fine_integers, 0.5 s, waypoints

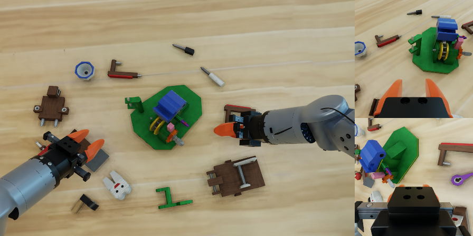R 309 -115 80, 20 57 -80, -4 -81 -59, 32. L 302 163 137, 59 -47 -66, -61 -79 0, 31. Camera 138 1 756, 30 -2 -95, -8 -100 0
30874,-11533,8021,-25082,1336,-2315,3186,30217,16344,13690,24922,-8556,11354,3132

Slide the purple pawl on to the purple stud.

31925,-15767,6980,-25110,7578,2040,3166,30211,16348,13675,24922,-8560,11355,3192
